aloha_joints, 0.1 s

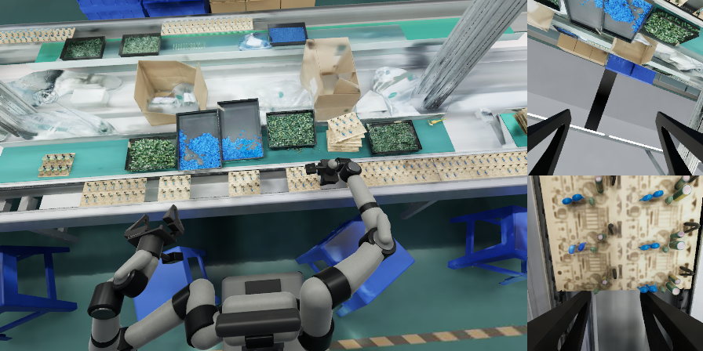R joints -53 51 -48 -73 -1 5 -76, 523 -299 -15, 0 25 -97, 100 0 0, 51. L joints 33 75 126 -134 22 -47 -84, 279 256 376, 92 1 -39, -14 94 -32, 89. Camera 38 -25 1090, 43 -2 -90, -7 -100 -2
[0.580, 1.318, 2.199, -2.334, 0.376, -0.815, -1.464, 0.99, -0.930, 0.885, -0.830, -1.278, -0.024, 0.085, -1.335, 0.57]

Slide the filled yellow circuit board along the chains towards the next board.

[0.580, 1.318, 2.199, -2.334, 0.376, -0.815, -1.464, 0.99, -0.934, 0.889, -0.848, -1.315, -0.009, 0.115, -1.322, 0.58]
